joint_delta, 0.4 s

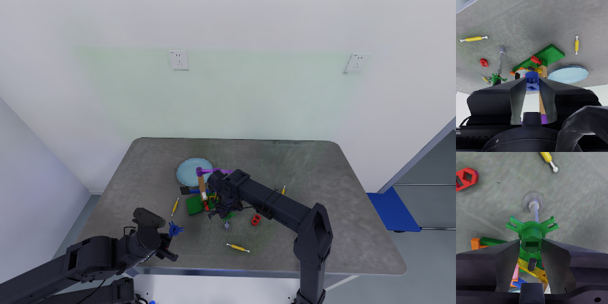R joints 46 111 94 -67 6 12, 284 -29 143, 13 9 -99, -57 82 0, 22. L joints -65 43 52 -64 -25 -30, 153 161 219, 57 -29 -77, 44 90 -1, 14. Camera -75 -39 849, 70 1 -71, 2 -100 0

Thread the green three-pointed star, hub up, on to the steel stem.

R502501507497502500478 L500500500500500500486
